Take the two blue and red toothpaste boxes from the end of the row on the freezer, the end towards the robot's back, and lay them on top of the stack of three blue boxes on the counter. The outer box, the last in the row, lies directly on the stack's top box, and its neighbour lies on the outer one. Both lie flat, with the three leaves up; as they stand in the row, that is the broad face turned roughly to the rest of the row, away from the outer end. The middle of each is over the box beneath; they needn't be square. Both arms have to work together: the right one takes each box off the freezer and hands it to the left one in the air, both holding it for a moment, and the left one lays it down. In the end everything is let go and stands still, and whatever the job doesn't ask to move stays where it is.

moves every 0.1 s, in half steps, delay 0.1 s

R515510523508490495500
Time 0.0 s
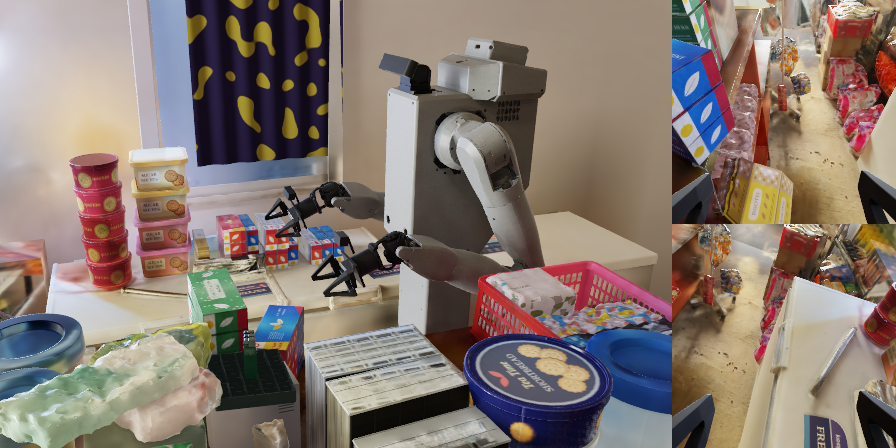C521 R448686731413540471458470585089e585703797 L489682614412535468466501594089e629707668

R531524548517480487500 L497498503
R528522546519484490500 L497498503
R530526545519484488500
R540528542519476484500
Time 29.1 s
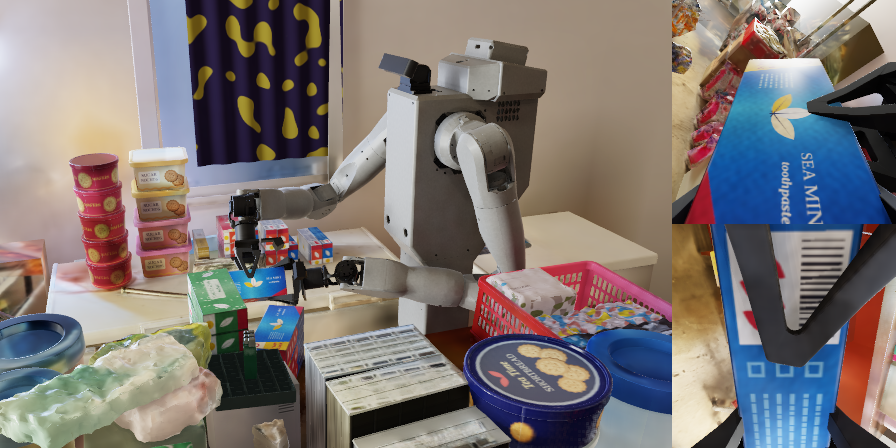C521 R442697654513577438516436425038e489685778 L453699655401514495486425565078e614711667

L498496499501500503460
L500496500502500501460
L500496500500500500460
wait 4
R500500500500498500533
R500500500500498500533
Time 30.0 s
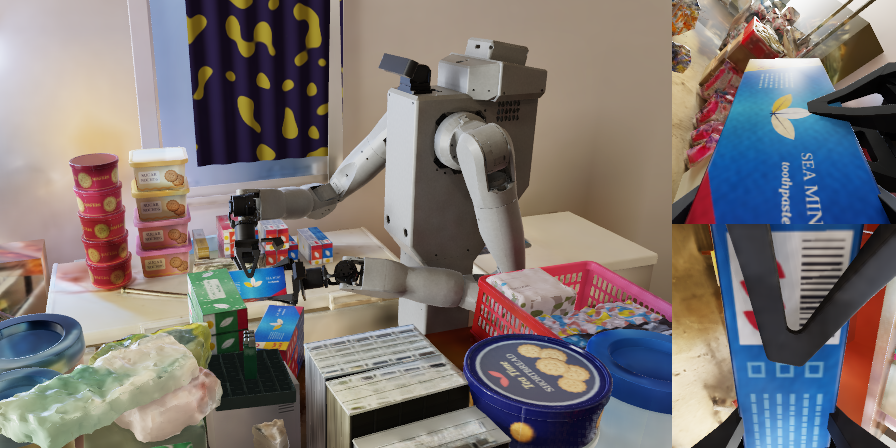C521 R442697654513577438516436425039e489685778 L453700655401514495486425564078e614711666

R500500500500500500530
R499506504504500501509 L499490502
R500508504 L500486500
R501506503 L500488500
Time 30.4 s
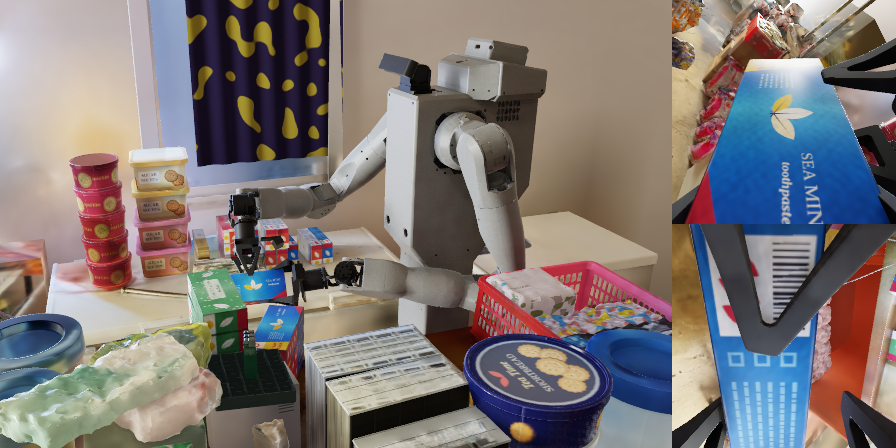C521 R442696654514576437516435425070e489685778 L453701655401516495485425564078e614711666

L500492500
R498482523500504500500 L506512479499498502490
R496462545498506499500 L511528457497496501490
R495464543 L513532460
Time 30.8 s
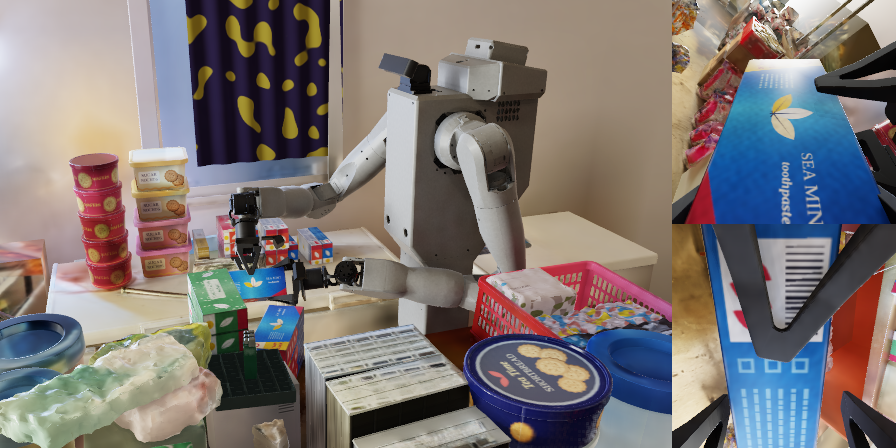C521 R443693655513576436516435426070e489684779 L453700655401513495487425564078e615711666

R497490550497514501500e509490561 L520508452491488495490
R511506551494524498500e531502573 L524470453489482496490
R520514544496518499500 L519460466490486498490
R518526545498518499500 L517450470489486500490
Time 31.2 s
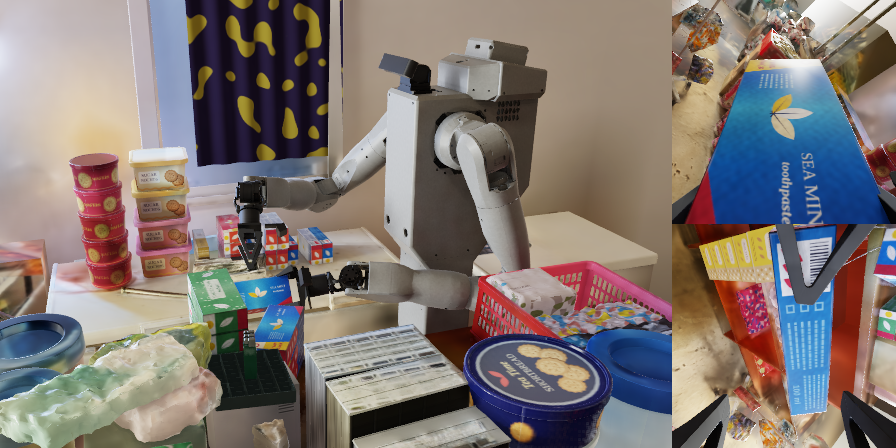C521 R443689663507573432509432427070e491683790 L457701645402516487480429567078e618710664

R518522539492522497500 L521450465489482496490
R525516543490524498500 L525438460486480497490
R520526533497514497500 L515456476492490499490
R520526533497514497500 L516460474490488498490
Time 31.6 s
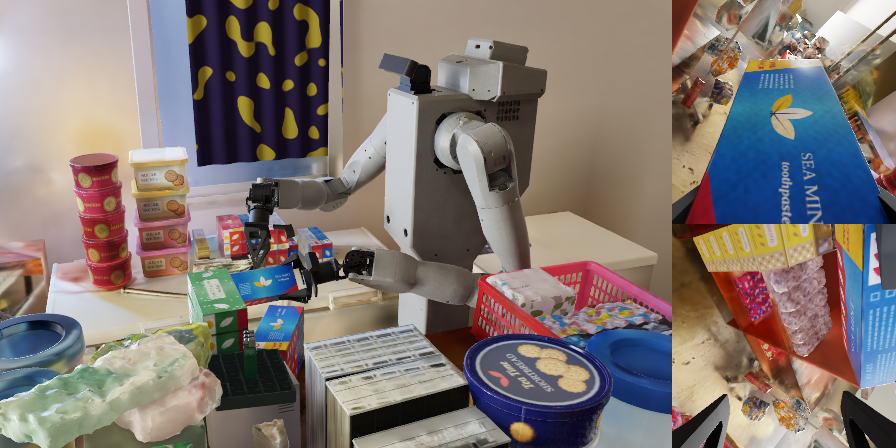C521 R445691671497570429498429430070e500686799 L461690639404515475471434570078e618710665

R517516534492520499500 L521456465489484496490
R520516544492526499500 L524436458486480497490
R519528535499516497500 L513452475492488499490
R522526532497516497500 L513458471490486498490
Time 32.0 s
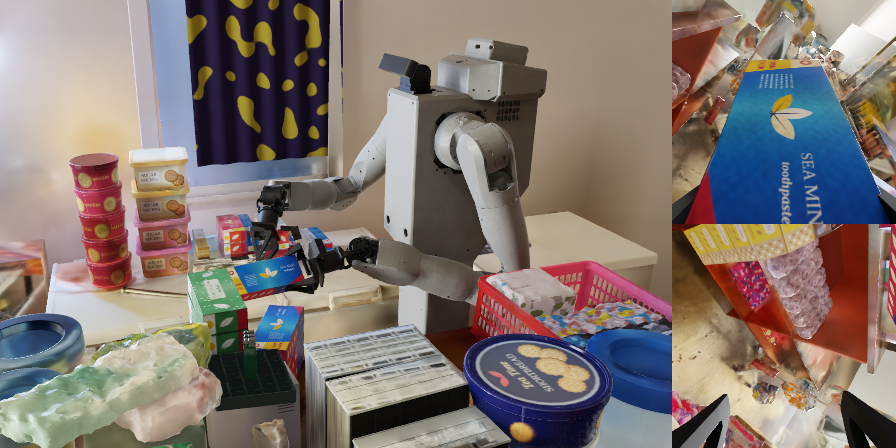C521 R447694677487566426488425435070e508687807 L464682634408516465463440571078e617710665

R520520537492522499500 L518456462487482495490
R523518542490524498500 L520448456485480494490
R531536550493524495500 L518442451485480494490
R531532548493526495500 L519446443486478493490
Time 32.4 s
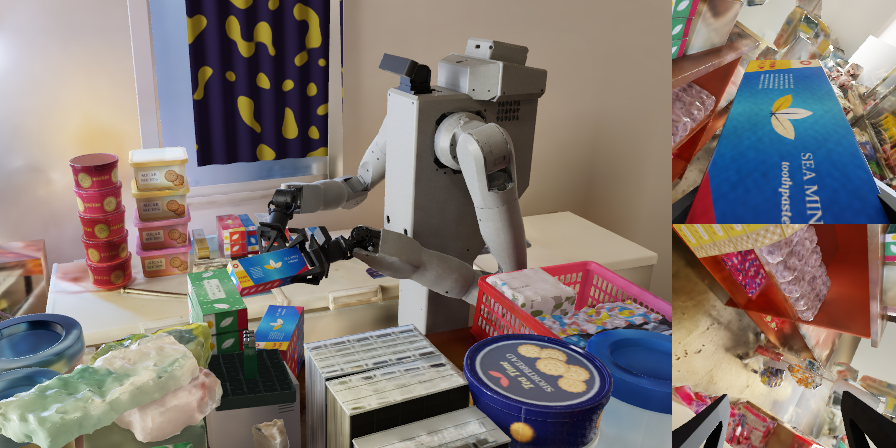C521 R450696683476562425479421442070e518688815 L468674627412516454453448571078e615711665

R524522534495518496500 L511466457491486497490
R521518525497512497500 L507474470492490497490e479502518
R517514534494520500500 L511478459488484491490e469502521
R519516547492526499500 L516470440488478487490
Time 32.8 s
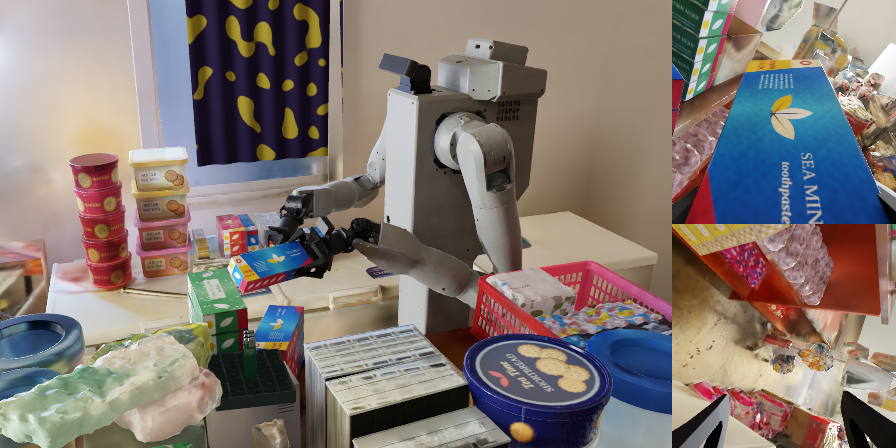C521 R453700690468559426470419449070e529688821 L470668620418516446445455570078e610712665

R527526538495518496500 L512470451491484495490
R526528527498512495500 L506476466492490497490
R521518535497516497500 L508486454491484490490e466500517
R521514553495524496500 L510486431487478484490e451502518
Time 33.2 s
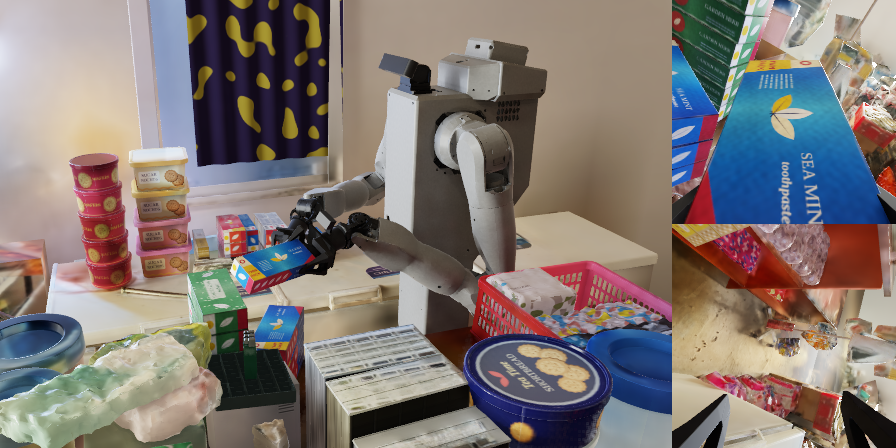C521 R457703697459556428462418457070e539687826 L472664611424516437437462567078e604712666

R526522550498520495500 L510484431490478488490
R534532553501520492500 L504490467496488494490
R533528561499522491500 L500500487
R524518551500518496500 L501504496e495498519
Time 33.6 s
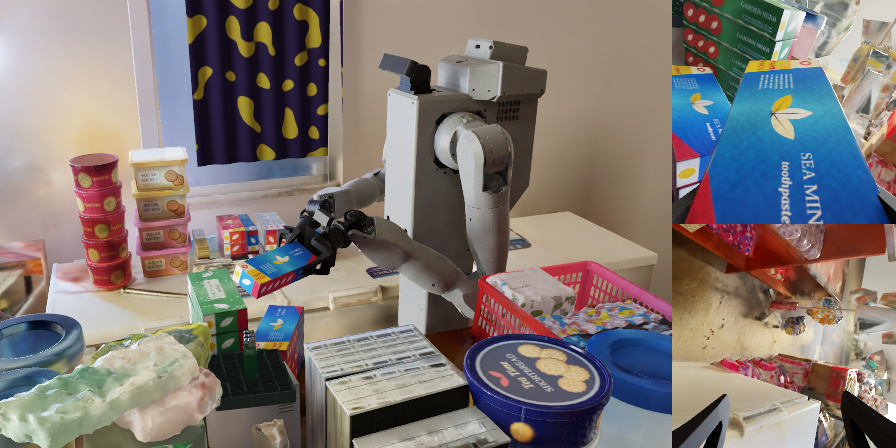C521 R460705707450556434454418465070e549684832 L473661602431517429428469562078e597712668

R529526553502516490500 L501504496e494498521
R531524560502518488500 L503504497
R522514557503516492500 L504506495
R531522554504512489500e536462535 L502504494
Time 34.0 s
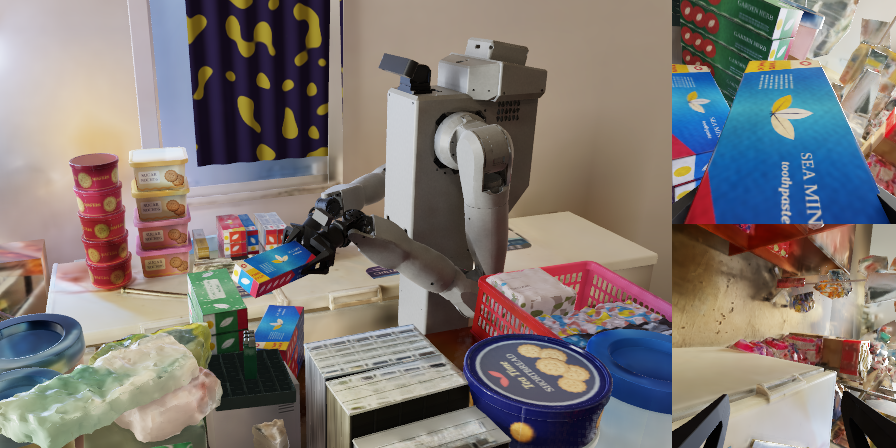C521 R463708718444558441447420471070e559680837 L473661603431517429428469562078e597712670

R531522560505512487500 L501504496
R522516561507512492500
R528520562509510488500
R532520563508510484500
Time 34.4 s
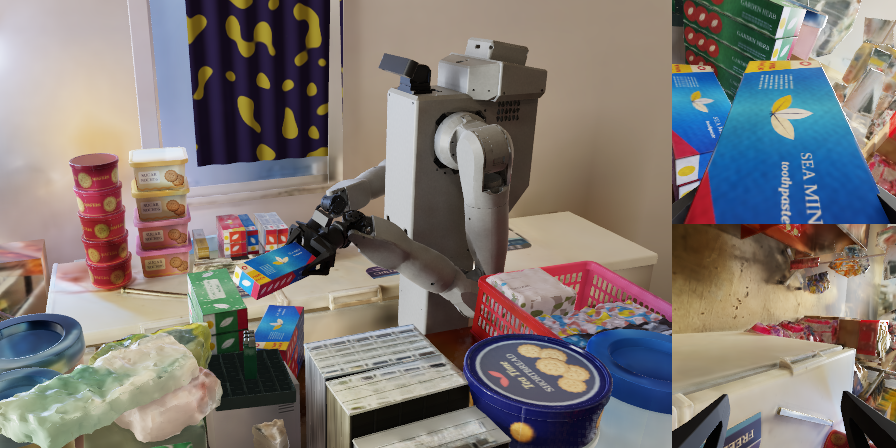C521 R467711729443564448440425474070e566673843 L473662602432518429427470562078e597712670

R527516565507510486500
R530520564510508484500
R533520567511508483500
R528518568513508483500
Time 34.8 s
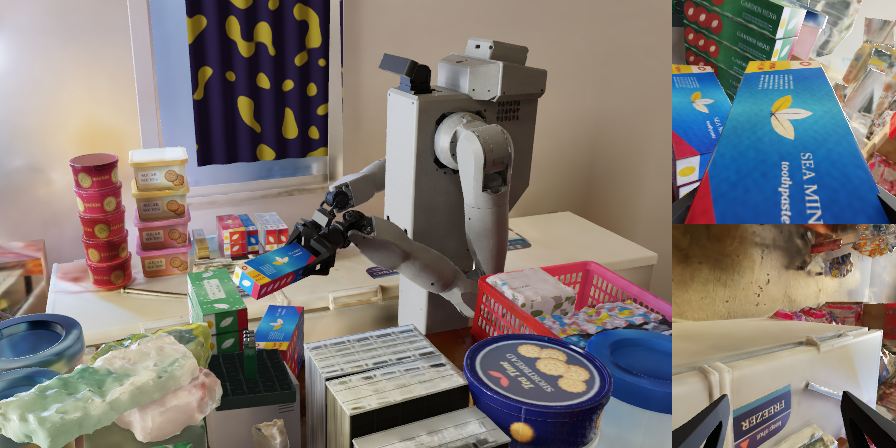C521 R471713742446572455431432474070e572665848 L473662602432518429427470562078e597712670

R528516568513506481500
R530516569513504481500e549484499
R529514572513504481500e560496488
R529516571511506481500
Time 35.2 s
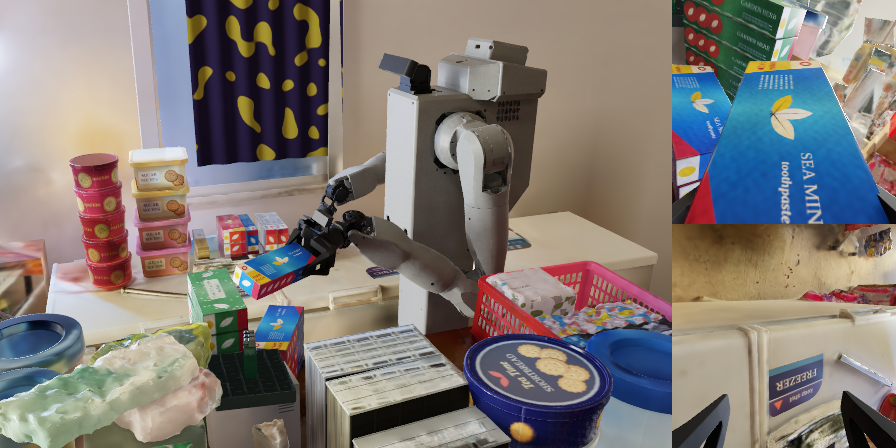C521 R474715757453581465423443471070e578659851 L473662602432518429427470562078e597712670

R531516571512504479500
R526514574514502480500e541500487
R519510547509500486500e543528471
R516512549507504486500
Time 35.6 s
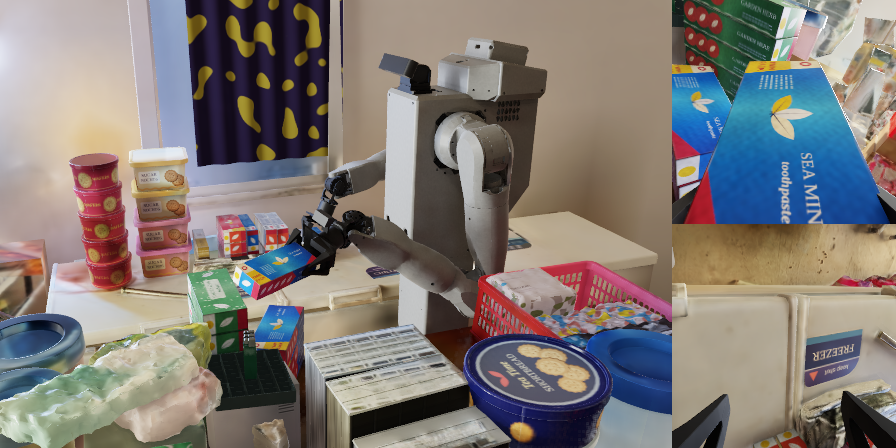C521 R480717770464590474416457468070e586657850 L473662602432518429427470562078e597712670

R516510559511504483500
R515508576515502482500e523510485
R518510549509500486500e531532467
R517512547507502488500
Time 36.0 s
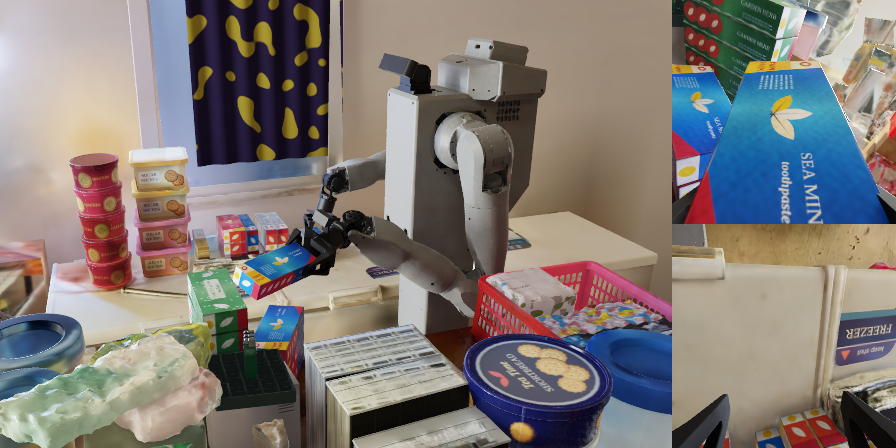C521 R483719781474595482411469466070e590659847 L473662602432518429427470562078e597712670

R515510559510504484500
R514508578515502482500e513516483
R513508552511500487500e521538465
R511512547505504491500
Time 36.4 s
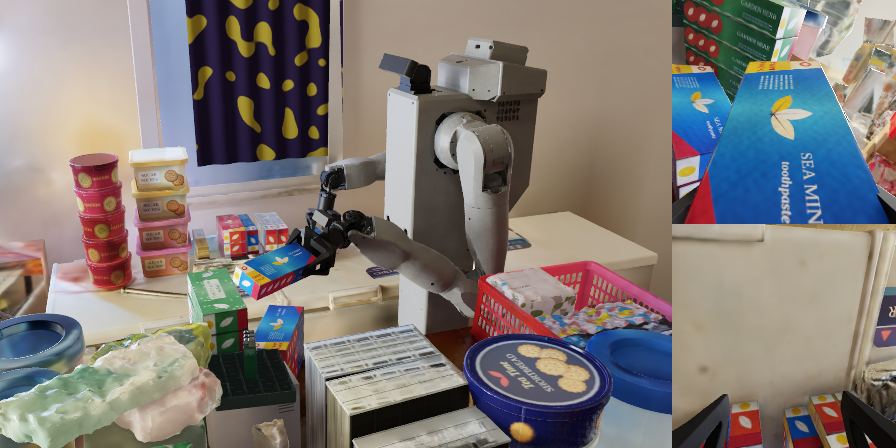C521 R486721793485598490408482465070e594662844 L473662602432518429427470562078e597712670

R510514555506504489500
R515516576509502486500e514518480
R513514552508500490500e516538463
R507516543503502492500
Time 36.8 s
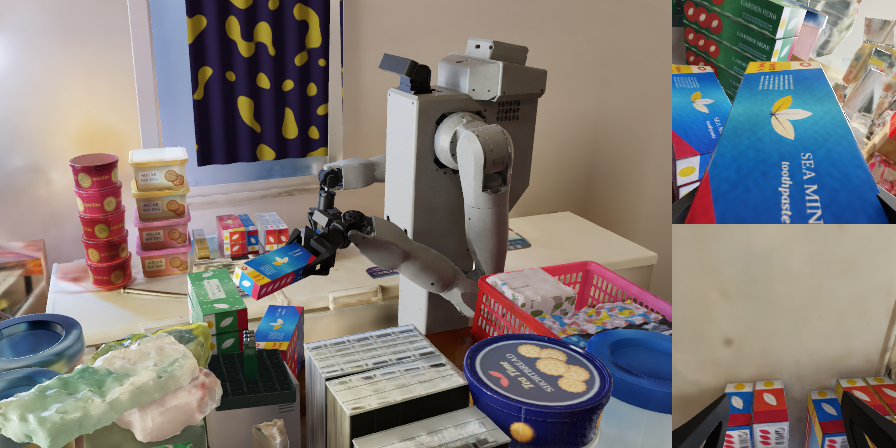C521 R489723807493600496406492466070e597666840 L473662602432518429427470562077e597712670

R506518553503502492500
R507518573507502492500e507518481
R510514555507502494500e509528471
R507520543501502496500
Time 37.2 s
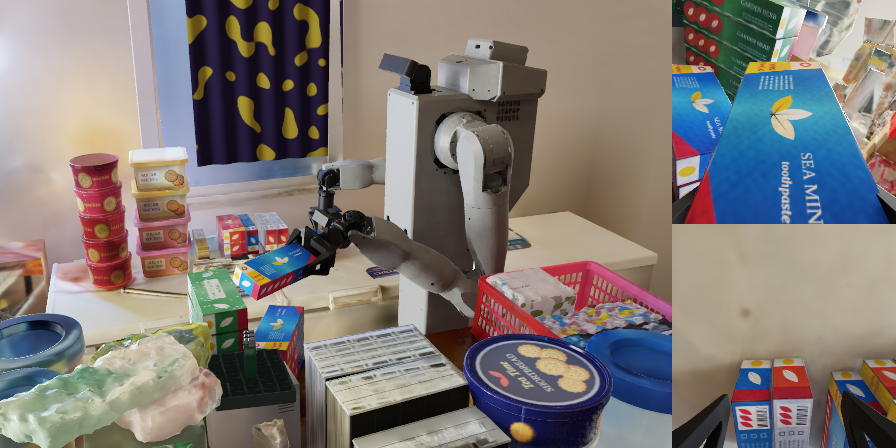C521 R490726816497600499406497466070e598669836 L473662602432518429427470562077e597712670

R504522553500500496500
R503522567e500514487
R504516553503502497500e501522479
R504518536
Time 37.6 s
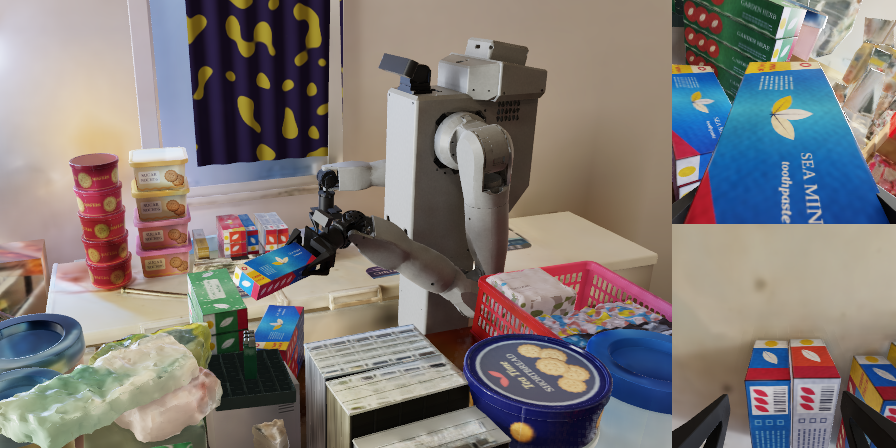C521 R491729827499600500406499466070e600672834 L473662602432518429427470562077e597712670

R500518530
R501514532
R500512530e498520482
R500508523e497524480
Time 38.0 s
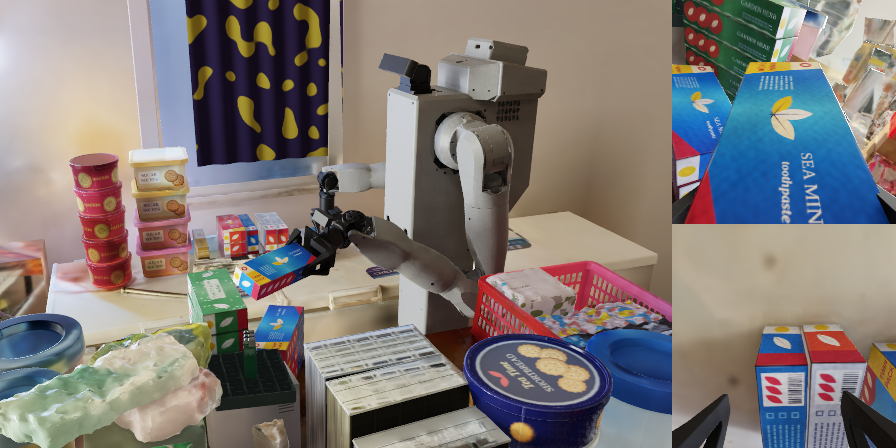C521 R491732833500600500406500466070e600674831 L473662602432518429427470562077e597712670

R499508515
R500508513
R500506517
R500506517e497512490
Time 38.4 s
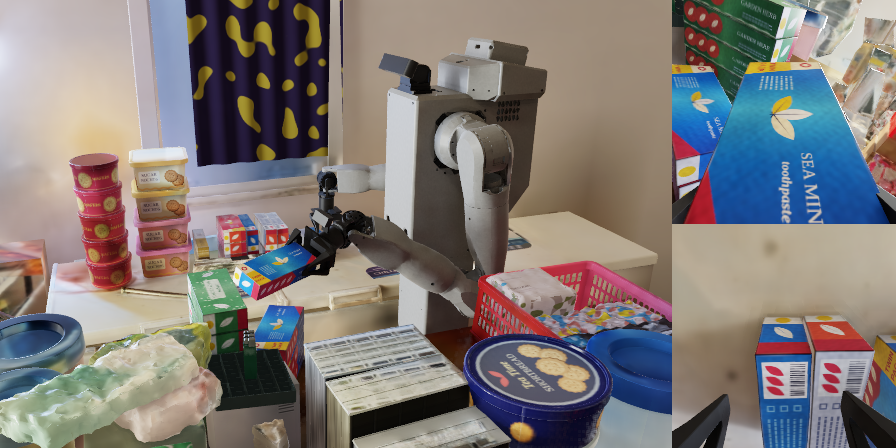C521 R491733836500600500406500466070e599677829 L473662602432518429427470562077e597712670

R500506517e496514488
R500506511
R501504503
hold
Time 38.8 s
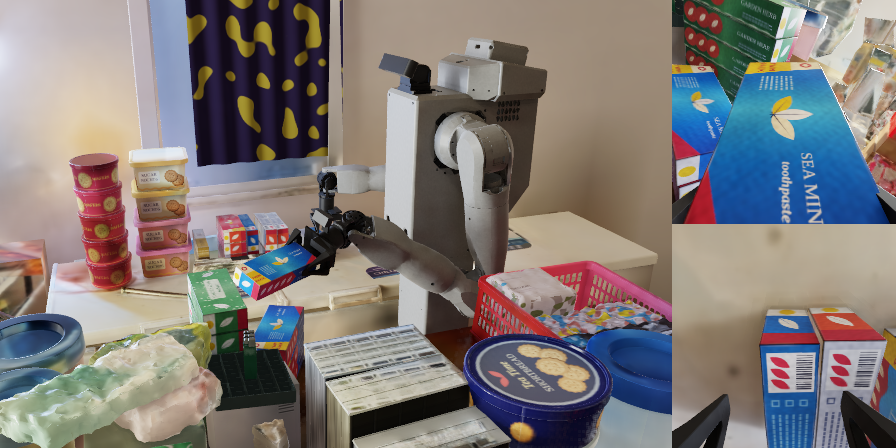C521 R491734838500600500406500466070e600678827 L473662602432518429427470562077e596712670

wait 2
R513510481501500498493 L500504470496494492490
R524520464501500498493 L499508438492486486490
R533526452 L499506423491482484490
R533528452 L496500424490484486490e452500480
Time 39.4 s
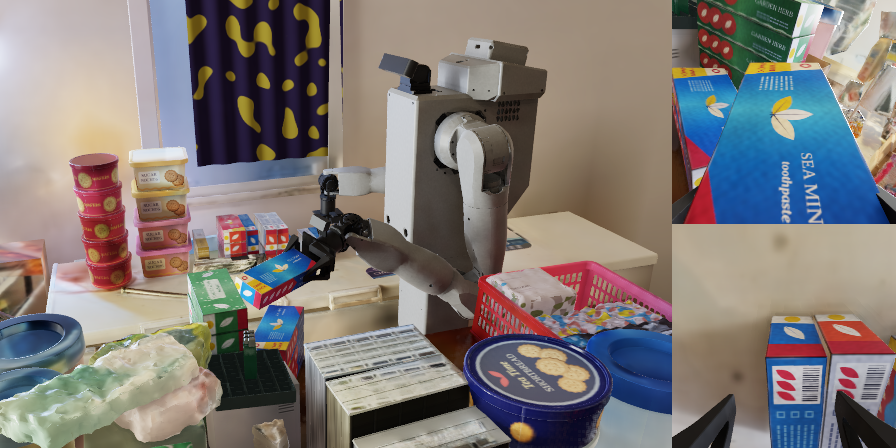C521 R493736835500600501406501466062e601679825 L474664595438520424422476558077e594712668

R531528462e530518458 L495502428491484484490e452498485
R528528465e527520455 L497506428493482485490
R518534475 L494506430493484485490
R507536488 L495504428491484484490
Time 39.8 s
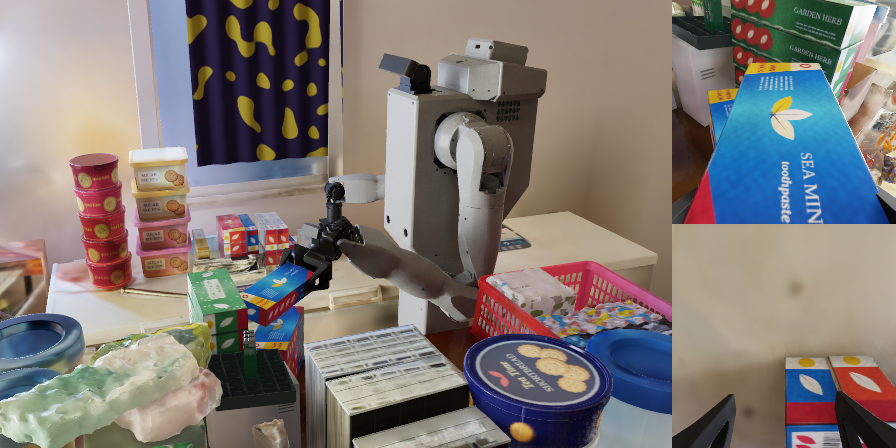C521 R499742828501600501406501467062e606681819 L473666580449522417414488550077e586712664

R499534502 L500504425491482484490e454494479
R507522515e505514476 L501516441492486488490e468496499
R513510522e509512476 L499530463496490494490
R517504523 L493532489
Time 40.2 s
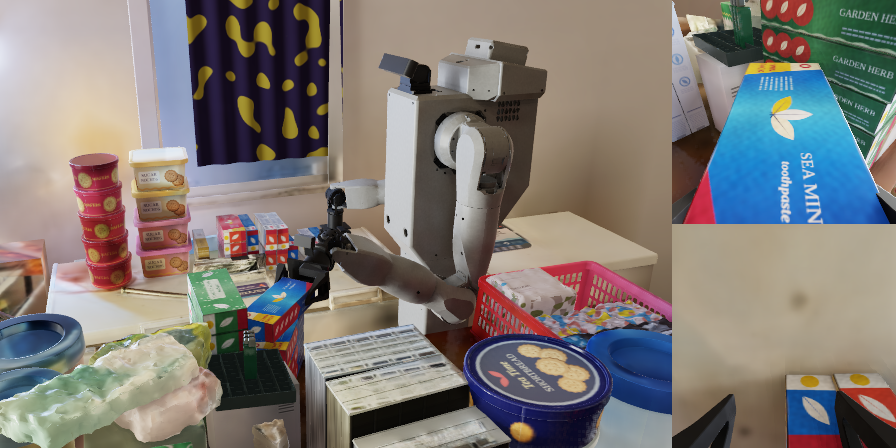C521 R499747828500600500406500466062e607683816 L474668566460520410409499540077e579711660

R521502529 L494524500
R521502529 L496516500
R524502534e512506479 L497514503
R525502535e510512472 L497510503e496498516
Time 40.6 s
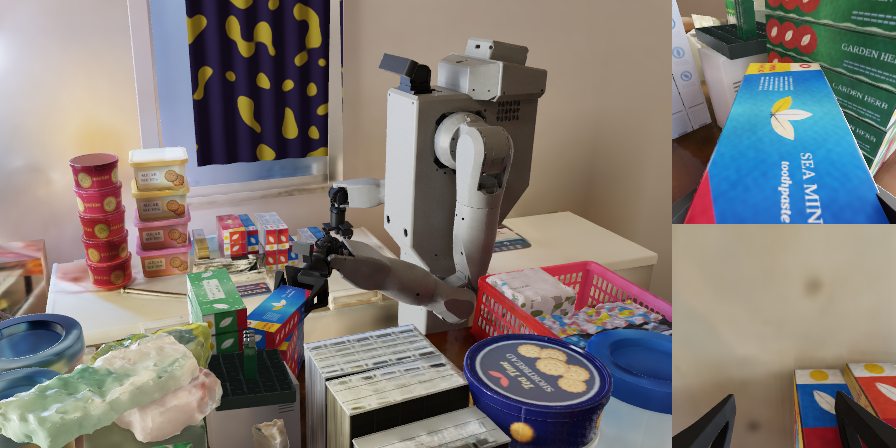C521 R502747833499600499406499465062e609683814 L474671565462520410408500539077e580711661

R526506533 L497508503e494498517
R516506519 L496506505
R512502519 L497504503
R501500498e497514480 L497504503
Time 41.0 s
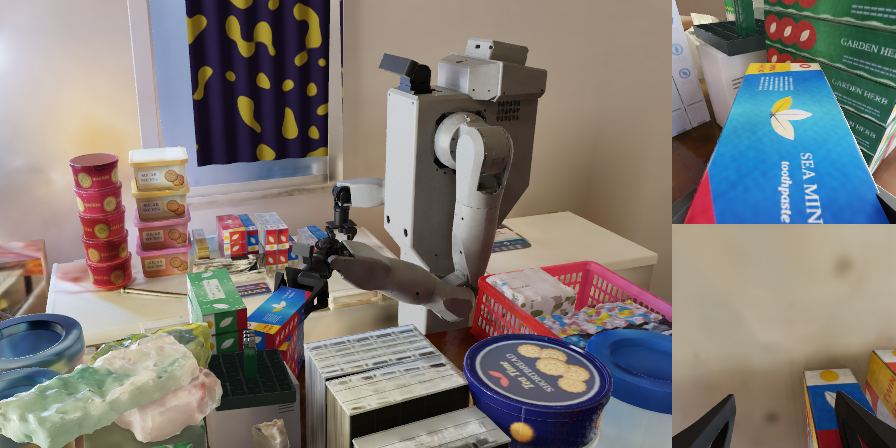C521 R505747837499600499406499466062e610684811 L474672565462520410408500539077e579711663

R492502476e493522474 L497504503
R481502465500496500500 L497504501
R475502465499492502500 L497504501
R477498476499492502500
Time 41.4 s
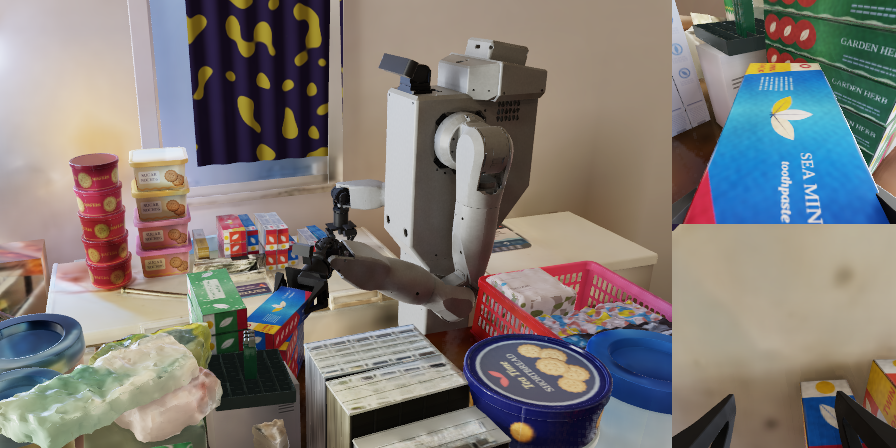C521 R504748834501600500406501465062e609687808 L474672565462520410408500539077e579711663

R478496483499492502500
R481496487499494502500
R483496487500494500500
R485498488500494500500
